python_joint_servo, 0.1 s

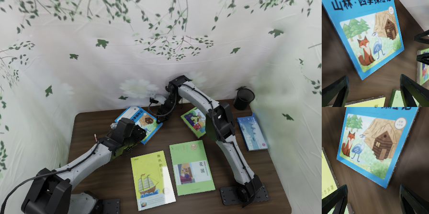R joints 29 145 133 -76 -35 -31, 386 7 65, -25 51 -82, 81 -36 -47, 72. L joints -34 80 42 -15 2 -63, 289 122 77, 48 -36 -80, 34 -77 55, 73. Camera -87 30 919, 53 -3 -85, -9 -100 -2
right.servo_j([0.510, 2.531, 2.324, -1.327, -0.606, -0.536])
right.gripper.move(0.072)
left.servo_j([-0.585, 1.403, 0.734, -0.259, 0.031, -1.107])
left.gripper.move(0.073)

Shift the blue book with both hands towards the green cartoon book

right.servo_j([0.518, 2.547, 2.348, -1.331, -0.636, -0.548])
left.servo_j([-0.593, 1.407, 0.727, -0.245, 0.026, -1.120])
left.gripper.move(0.072)
